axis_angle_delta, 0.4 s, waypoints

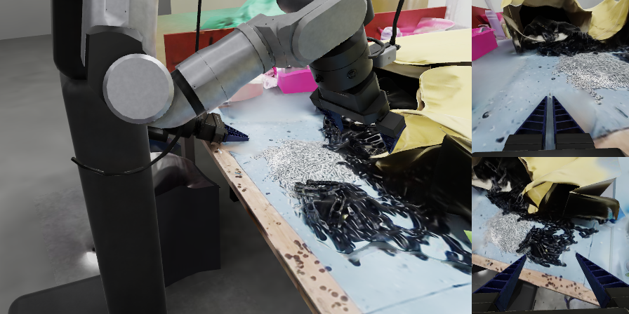R 349 -306 216, 56 17 -81, 28 -96 0, 103. L 315 140 11, 93 -20 -30, -22 -98 -1, 13. Camera -117 -840 556, 33 80 -50, 93 -38 0

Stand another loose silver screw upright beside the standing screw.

left position: -1.3 0.3 0.8; rotation: -0.19 -0.28 0.94 0.1; gripper: 1.1
